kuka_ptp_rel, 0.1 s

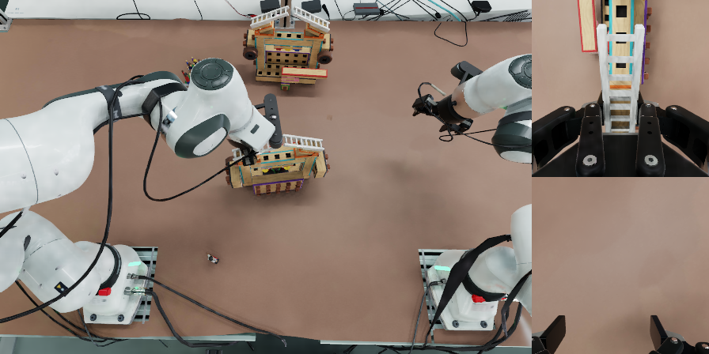R joints -92 66 109 -152 -75 112 95, 419 -410 201, 25 5 -97, -49 -86 -17, 88. L joints -37 -10 -15 -136 -8 133 34, 292 105 258, 3 -14 -99, -99 -15 -1, 32. Camera -49 58 1044, 33 1 -95, 1 -100 -1

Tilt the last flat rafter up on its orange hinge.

L: PTP_REL {A1 -0.05, A2 -0.62, A3 0.20, A4 -0.91, A5 -1.23, A6 1.06, A7 1.12}
L: GRIP(0.0)
